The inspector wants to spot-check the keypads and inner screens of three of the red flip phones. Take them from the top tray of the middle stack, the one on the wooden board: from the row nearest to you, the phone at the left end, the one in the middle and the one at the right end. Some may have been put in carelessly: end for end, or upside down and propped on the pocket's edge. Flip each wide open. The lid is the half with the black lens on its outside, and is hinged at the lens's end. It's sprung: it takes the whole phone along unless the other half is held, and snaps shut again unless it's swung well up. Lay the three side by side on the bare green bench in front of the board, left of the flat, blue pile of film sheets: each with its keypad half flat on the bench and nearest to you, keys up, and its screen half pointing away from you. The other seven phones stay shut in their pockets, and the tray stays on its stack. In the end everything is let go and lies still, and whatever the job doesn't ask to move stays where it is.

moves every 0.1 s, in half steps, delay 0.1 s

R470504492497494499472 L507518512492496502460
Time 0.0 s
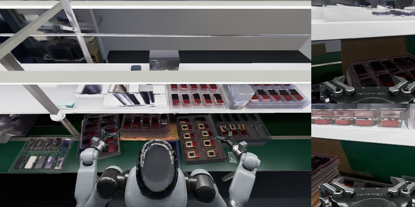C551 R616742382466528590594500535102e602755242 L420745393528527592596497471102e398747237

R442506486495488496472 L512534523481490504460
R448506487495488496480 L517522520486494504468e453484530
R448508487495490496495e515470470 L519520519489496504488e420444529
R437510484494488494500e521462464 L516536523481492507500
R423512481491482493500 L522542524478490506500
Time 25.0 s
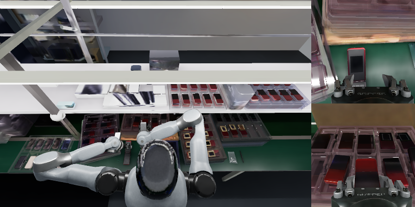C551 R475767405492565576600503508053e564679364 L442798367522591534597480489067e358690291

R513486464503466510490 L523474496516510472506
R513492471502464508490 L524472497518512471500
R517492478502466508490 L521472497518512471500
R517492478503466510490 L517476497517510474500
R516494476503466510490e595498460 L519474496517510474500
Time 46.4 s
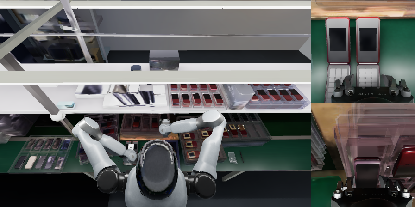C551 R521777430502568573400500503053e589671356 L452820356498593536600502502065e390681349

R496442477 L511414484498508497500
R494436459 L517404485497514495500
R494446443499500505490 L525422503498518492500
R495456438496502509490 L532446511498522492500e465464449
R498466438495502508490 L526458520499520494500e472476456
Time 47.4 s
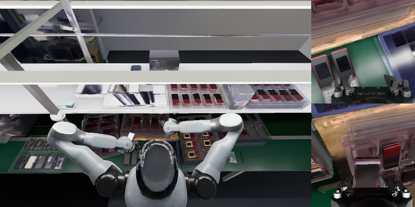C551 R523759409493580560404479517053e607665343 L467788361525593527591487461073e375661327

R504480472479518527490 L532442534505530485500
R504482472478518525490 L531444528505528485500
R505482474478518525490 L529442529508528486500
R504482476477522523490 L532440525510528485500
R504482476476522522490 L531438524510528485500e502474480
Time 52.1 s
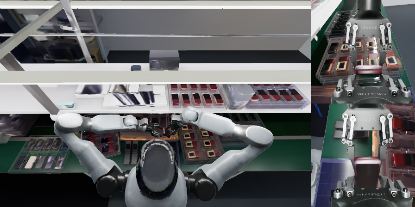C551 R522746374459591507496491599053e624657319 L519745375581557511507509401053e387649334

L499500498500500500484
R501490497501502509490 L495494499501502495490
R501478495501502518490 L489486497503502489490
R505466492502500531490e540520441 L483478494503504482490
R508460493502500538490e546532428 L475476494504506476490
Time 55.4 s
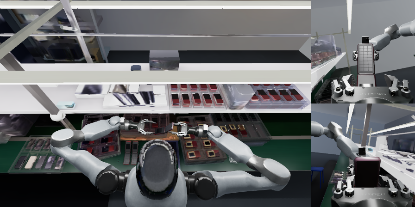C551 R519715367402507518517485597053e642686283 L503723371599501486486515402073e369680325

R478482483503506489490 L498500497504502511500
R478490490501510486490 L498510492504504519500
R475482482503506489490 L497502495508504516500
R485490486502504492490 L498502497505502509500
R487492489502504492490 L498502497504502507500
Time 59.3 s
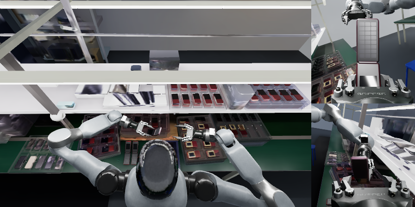C551 R530706357407524528524480595070e638703257 L497733367593528476470524408053e369677323

R560482492 L478520494513508513490
R573478498 L475522494515508517490
R549486501 L485512498511504510490
R549486501 L483524494513508513490
R561482494 L476546491520514521490
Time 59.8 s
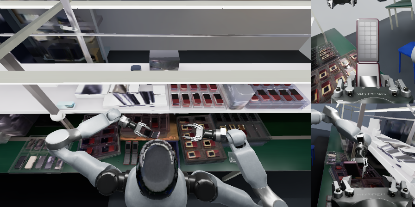C551 R543702354407525527523480595070e636708252 L492740366587543474460530413053e368677322

R548484502 L486530492513510513490
R517494506 L489534490512512512490
L484556489519518519490
L484564489520520521490
L487562489520520521490
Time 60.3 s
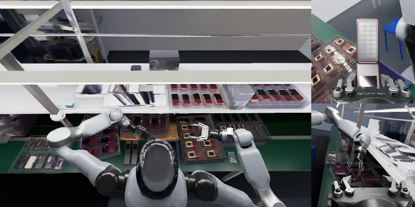C551 R549700355407524529524479595070e635709250 L487753364574561471443534426053e371675326

L486562492518522522490
L486562492518522522490
L485562495518522522490
L484562493517522520490
L486560497517522520490
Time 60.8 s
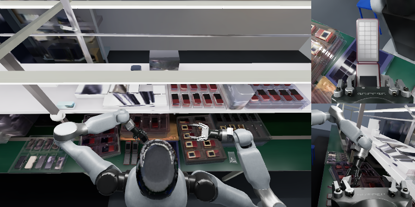C551 R549700355407524529524479595070e635709250 L482770363553579470422532445053e377672334

L485560498518522522490
L487560498518524522490
L486560497517524520490
L484560500517524520490
L485558502515524521490
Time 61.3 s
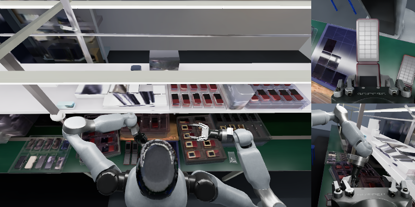C551 R549700355407524529524479595070e635709250 L476787365530593476408521468053e386671343

L488556503515524521490
L486556504516524519490
L486558504514524520490
L486558504514522520490
L490560506511518514490
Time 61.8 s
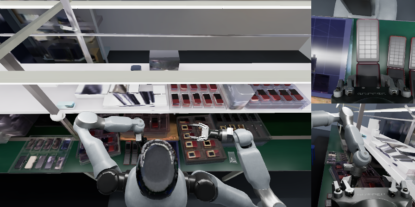C551 R549700355407524529524479595070e635709250 L472802367507599487401506492053e397672353

L491560501505512509490
L494546501504506507490
L497536502
L501532502
L498530501
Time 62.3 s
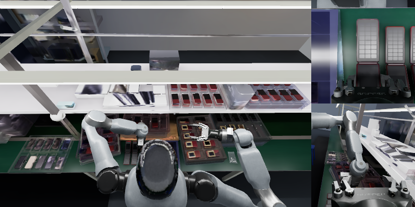C551 R549700355407524529524479595070e635709250 L471813367501599489400501498053e404677358

L499524503
L499514503
L499510503
Re500490496 L499512503
Re501490495 L498516501
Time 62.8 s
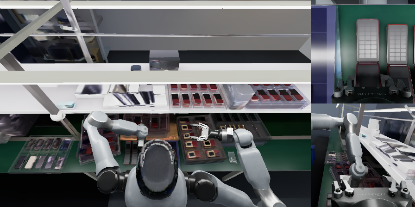C551 R549701355407525529524479595070e635709250 L471817367501599489400501498053e405680359

L498516501
L499516503
L499508503
hold
hold
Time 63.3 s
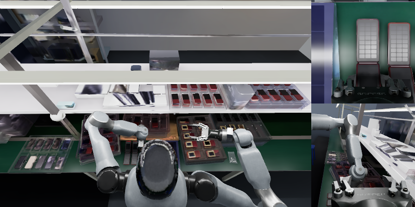C551 R549700355407525529524479595070e635708250 L471820367501599489400501498053e406681360

hold
L501500502502502499514
L500500500502502499513
L499500498500500500510
hold
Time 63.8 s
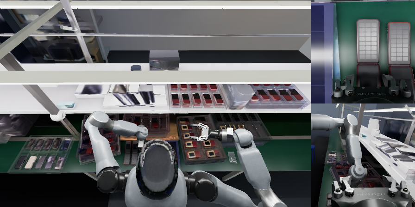C551 R549700355407525529524479595070e636708250 L471820367501599490400501498065e406681360

hold
hold
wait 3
L499474503
L500450504
L501426506
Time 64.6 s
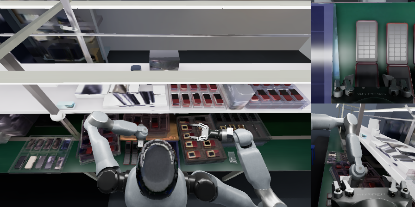C551 R549700355407525529524479595070e636708250 L471815368501599490400501498065e404678358

L499416503
L487416505
L475424505
L471440506
L473452505
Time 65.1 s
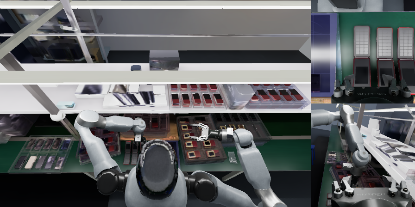C551 R549700355407525529524479595070e636708250 L466796370501599490400501498065e397667352

L484476500
L496494498
L499502494
L500500496
L500500496
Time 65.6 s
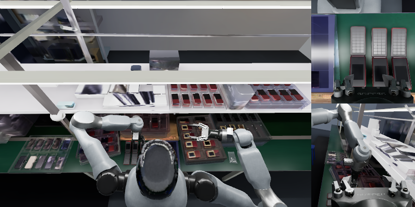C551 R549700355407525529524479595070e636708250 L464793370501599490400501498065e393665348

hold
hold
hold
hold
hold
hold
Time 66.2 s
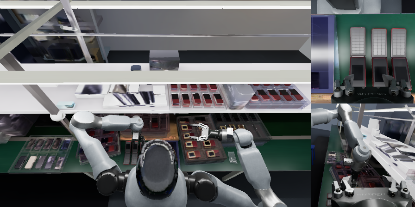C551 R549700355407525529524479595070e636708250 L464793370501599490400501498065e393665348

hold
hold
hold
hold
hold
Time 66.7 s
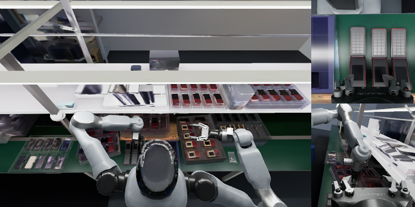C551 R549700355407525529524479595070e636708250 L464793370501599490400501498065e393665348

hold
hold
hold
hold
hold
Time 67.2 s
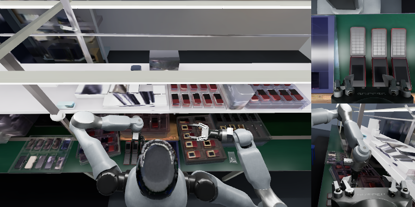C551 R549700355407525529524479595070e636708250 L464793370501599490400501498065e393665348

done
